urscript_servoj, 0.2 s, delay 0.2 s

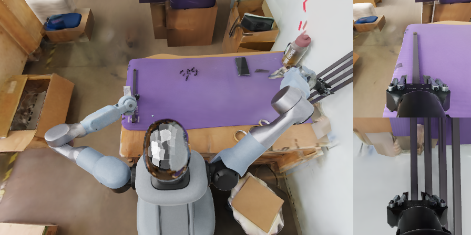R joints -97 -49 9 66 4 -12 -47, 428 -886 258, 0 -91 -42, 100 0 0, 37. L joints -20 -32 62 -109 -117 19 -60, 607 254 37, 70 9 -71, 6 -100 -6, 46. Camera -147 -27 1111, 46 -1 -89, -4 -100 -1
servoj([-1.6955, -0.8610, 0.1620, 1.1539, 0.0738, -0.2058, -0.8224]) # right
rq_move(165) # right
servoj([-0.3497, -0.5546, 1.0738, -1.8991, -2.0365, 0.3318, -1.0483]) # left
rq_move(142) # left

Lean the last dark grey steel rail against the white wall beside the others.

servoj([-1.6955, -0.8610, 0.1620, 1.1548, 0.0738, -0.2058, -0.8223]) # right
rq_move(164) # right
servoj([-0.3473, -0.5612, 1.0753, -1.8919, -2.0341, 0.3295, -1.0463]) # left
rq_move(254) # left
